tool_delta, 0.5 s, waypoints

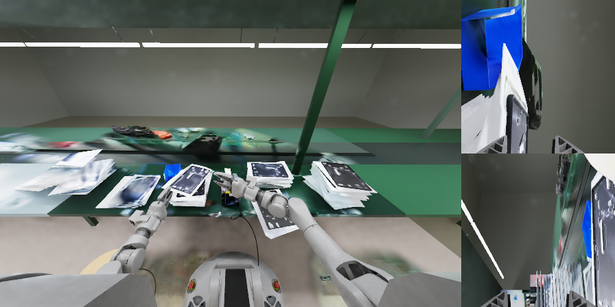R -75 471 553, -85 0 52, -1 100 0, 40. L -348 564 542, 4 4 100, 0 -100 4, 29. Base. Camera 672, 0 50 87, 100 0 0

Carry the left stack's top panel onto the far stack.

R510499501500500500502 L506477504502504499501 B500500500
